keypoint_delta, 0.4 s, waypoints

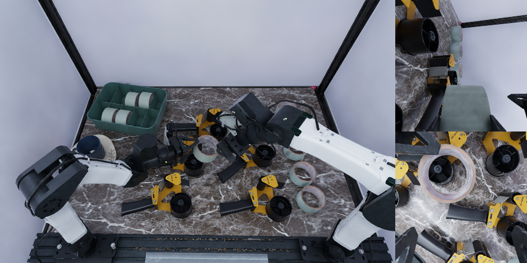R 87 630 394, -39 85 35, 67 0 74, 94. L -27 710 432, 86 21 46, 22 -98 2, 48. Camera 860, -2 82 57, 100 2 0

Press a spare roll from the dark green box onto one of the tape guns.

R479500507499500487496500501 L520496488490478503514449505
